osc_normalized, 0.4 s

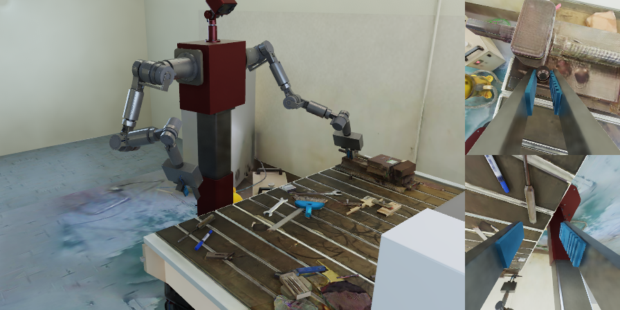R 131 -336 152, -4 43 -90, -100 -9 0, 47. L 418 635 91, 0 50 -87, 100 -2 -1, 17. Base. Camera 1163 -1463 873, -56 76 -34, 81 59 0

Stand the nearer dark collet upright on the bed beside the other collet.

[0.000, 0.000, 0.000, 0.000, 0.000, 0.000, -0.25, 0.027, -0.089, 0.230, 0.013, -0.024, -0.095, 0.95, 0.000, 0.000, 0.000]
